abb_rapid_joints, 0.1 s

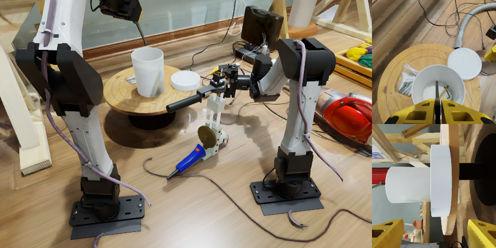R joints -2 111 47 60 -78 86, 390 -110 163, 24 97 -1, 0 0 -100, 56. L joints -10 97 135 -83 18 17, 356 144 410, 61 -42 -68, -57 -82 0, 4. Camera -339 86 615, 74 -10 -67, -13 -99 0
T_ROB_R: MoveAbsJ [-1.7,110.8,47.3,59.8,-78.0,86.3], vmax, fine, tool0;
T_ROB_R: g_MoveTo 56.1;
T_ROB_L: MoveAbsJ [-10.5,97.1,134.9,-83.5,17.8,17.0], vmax, fine, tool0;
T_ROB_L: g_MoveTo 3.8;

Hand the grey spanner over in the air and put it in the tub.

T_ROB_R: MoveAbsJ [-1.2,111.7,47.2,60.4,-76.8,87.4], vmax, fine, tool0;
T_ROB_R: g_MoveTo 56.4;
T_ROB_L: MoveAbsJ [-9.9,97.2,134.9,-84.0,18.9,17.6], vmax, fine, tool0;
T_ROB_L: g_MoveTo 0.0;
